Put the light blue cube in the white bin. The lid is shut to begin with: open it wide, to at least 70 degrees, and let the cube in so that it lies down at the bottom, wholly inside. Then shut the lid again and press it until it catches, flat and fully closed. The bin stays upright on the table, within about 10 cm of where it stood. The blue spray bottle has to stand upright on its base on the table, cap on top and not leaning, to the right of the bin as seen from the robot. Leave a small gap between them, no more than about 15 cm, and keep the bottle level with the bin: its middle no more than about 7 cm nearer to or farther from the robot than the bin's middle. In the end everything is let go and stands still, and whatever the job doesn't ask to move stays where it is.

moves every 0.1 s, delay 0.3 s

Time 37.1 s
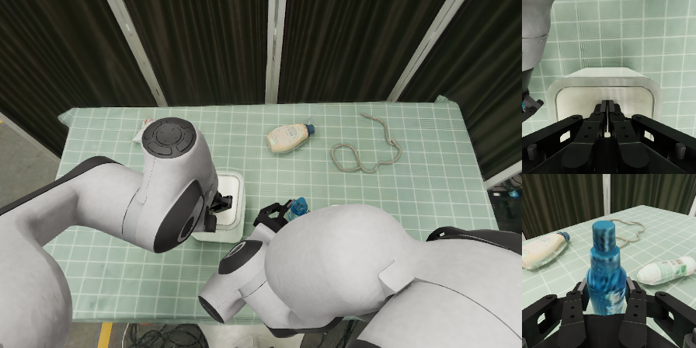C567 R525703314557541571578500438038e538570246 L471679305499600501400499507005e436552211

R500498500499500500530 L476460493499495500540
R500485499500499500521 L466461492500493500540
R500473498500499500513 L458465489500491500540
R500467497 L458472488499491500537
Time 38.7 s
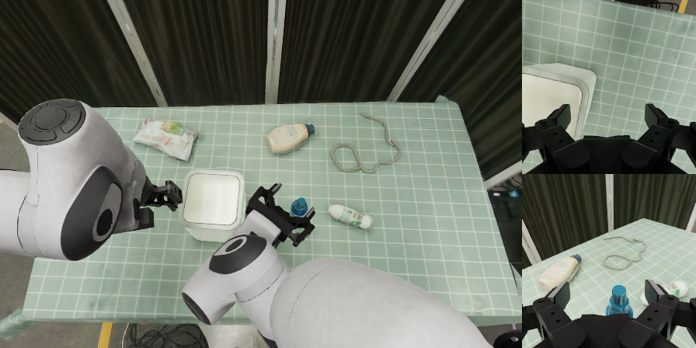C567 R521680314555542572578503438085e540557224 L445661300501600500402501482085e430553190

R508483490498500498500 L483488492500498502500
R508483490498500498500 L483488492
R508485490498500497500 L485489492
R509488490498500497500 L487490493
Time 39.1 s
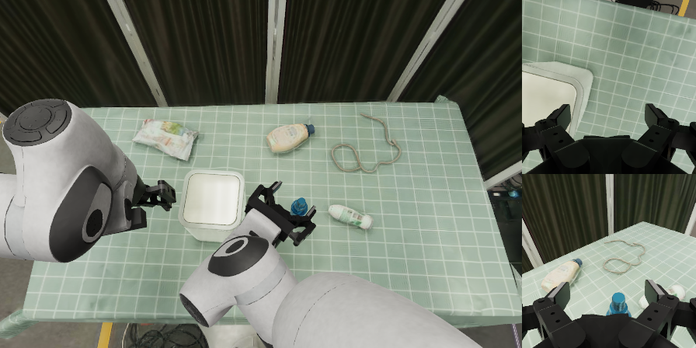C567 R521676314555542572579503438085e541556219 L443660300502600501402502479085e430553189

R508491491498500497500 L488490493
R508493491497500497500 L489491493
R508494491497500497500 L489491493
R508494491497500498500 L489491494
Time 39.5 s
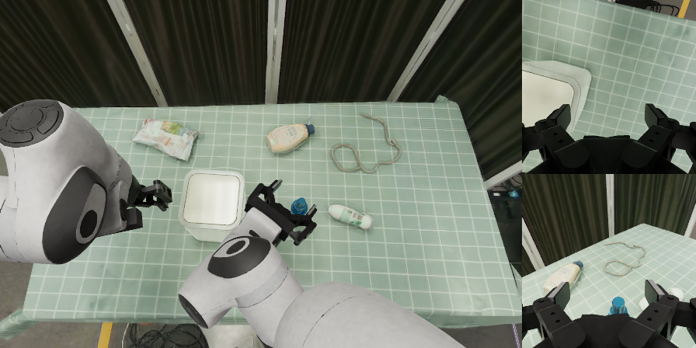C567 R521674314555542572579503438085e541555217 L442660299502600501402502478085e430553187

R507493493 L490492495
R505494495 L493494497
R503496497 L497497498
hold
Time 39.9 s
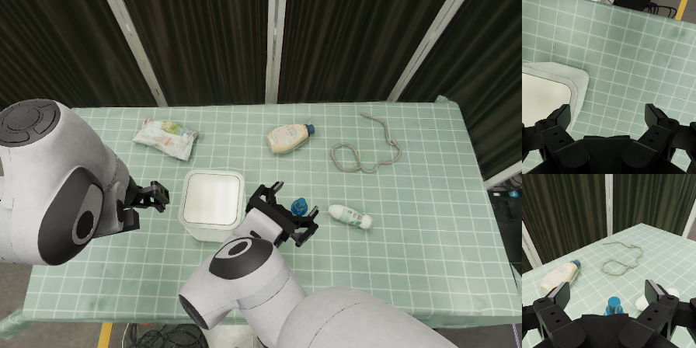C567 R522674313556543571579501438085e542555215 L440659298501600500402501478085e430553186

hold
R499502501
R499502501
R499502502
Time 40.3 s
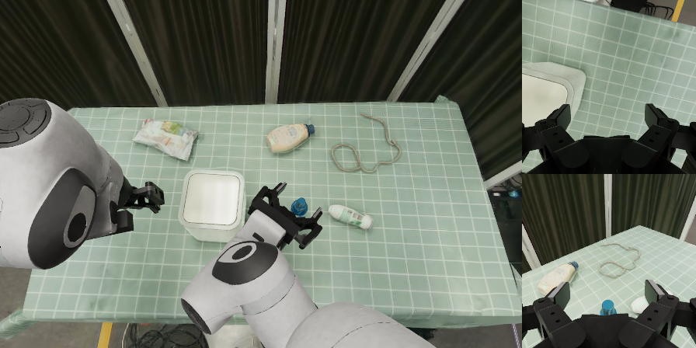C567 R523672311556542571579500439085e542554212 L439657297500600500402500478085e429554184

R499502502 L501500502
R499502502 L501500502
R498502501 L501500502
R498502501 L501500502
R498502501 L501500502
R498502501 L501500502
R498502501 L501500502
R498502501 L501500502
R499501501 L501500502
L501500502
L501500502
L501500502
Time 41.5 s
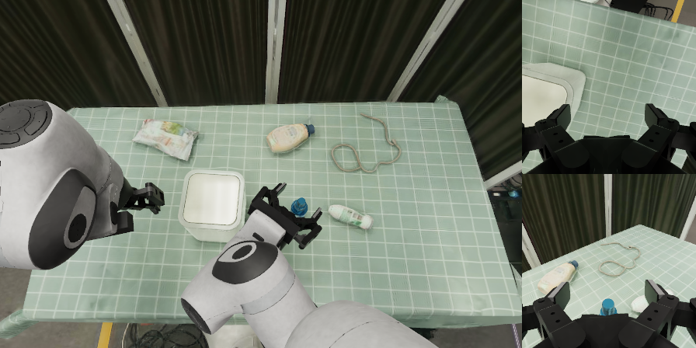C567 R523672311556543571579500439085e542554212 L439657297500600500402500478085e429554184

L501500502
L500500502
hold
hold
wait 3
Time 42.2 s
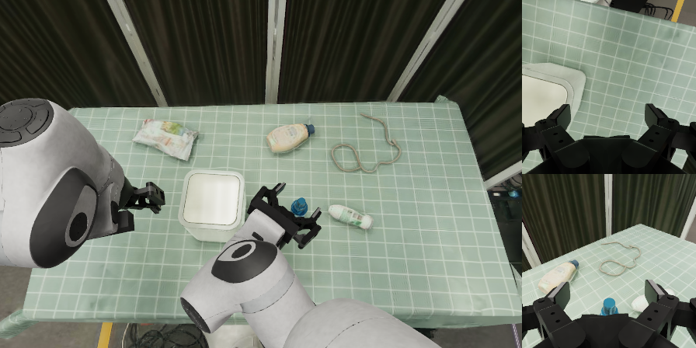C567 R523672312556543571579500439085e542554213 L439657297500600500402500479085e429554185

hold
hold
hold
hold
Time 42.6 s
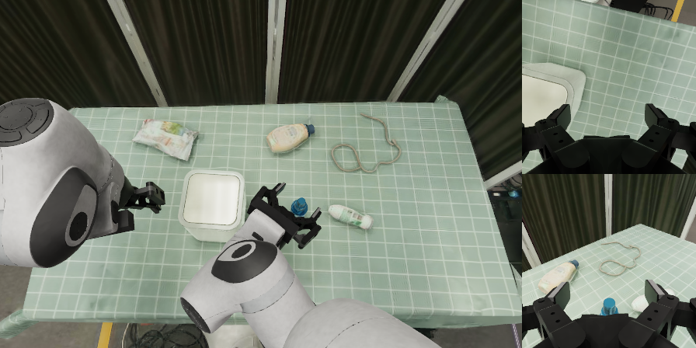C567 R523672312556543571579500439085e542554213 L439657297500600500402500479085e429553185

hold
hold
hold
hold
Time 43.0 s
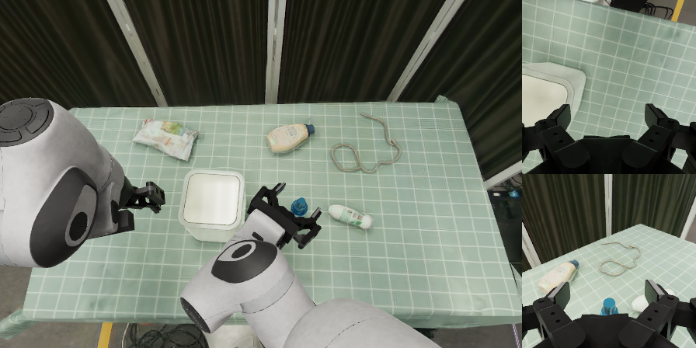C567 R523672312556543571579500439085e542554213 L439657298500600500402500479085e429553185

hold
hold
hold
hold
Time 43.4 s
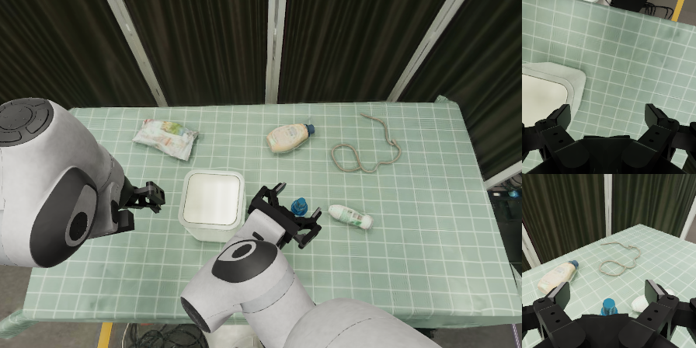C567 R523672312556543571579500438085e542554213 L439657298500600500402500479085e429553185

done
